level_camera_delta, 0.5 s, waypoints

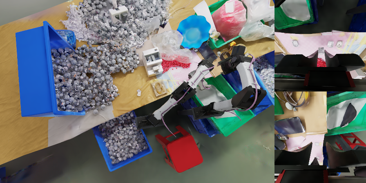R 637 1002 341, 30 94 18, 38 5 -92, 54. L 433 1065 288, 10 97 -21, -90 0 -43, 25. Camera 1117, 0 99 16, 100 0 0

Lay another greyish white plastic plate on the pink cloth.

R500500500500500500501 L502528492496505501489
